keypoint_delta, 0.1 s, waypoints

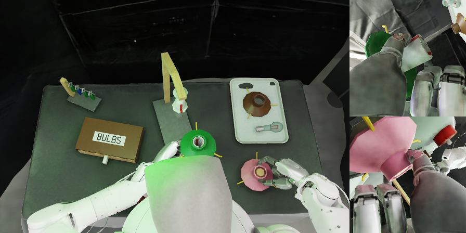R 335 1096 240, -65 76 2, -4 -1 -100, 48, tips -53 -67 200, -51 -127 200, -26 -78 97, -6 -80 91, 13 -86 81. L 87 1015 303, 98 18 8, -11 16 98, 40, tips -48 74 196, -48 124 197, -25 79 97, -4 81 92, 15 86 82. Camera 1169, 0 92 40, 100 0 0

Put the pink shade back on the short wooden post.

R502522501500502485502502511t500501500i500501500m500500500l500500500 L500499500501500488499504512t500499500i500499500m500500500l500500500
